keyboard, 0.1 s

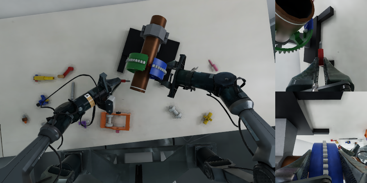R 87 562 85, -78 58 24, -29 1 -96, 56. L -91 587 54, 66 55 52, -14 77 -63, 11. Camera 696, -1 100 2, 100 1 0

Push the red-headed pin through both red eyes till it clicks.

R> r1 l1 x42 L> x11
